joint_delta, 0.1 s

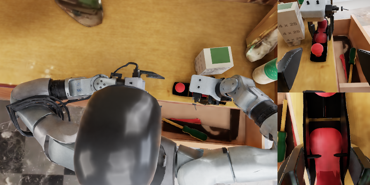R joints 58 -120 -45 -20 45 11 42, 199 -202 182, 3 31 -95, 99 -12 0, 47. L joints -54 64 -65 -39 -51 6 -13, 170 -61 259, 4 -97 -22, -99 -1 -11, 78. Camera 64 -13 863, 16 2 -99, 13 -99 0

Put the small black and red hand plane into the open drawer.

R433553474471489544576453 L500500500500500500500501
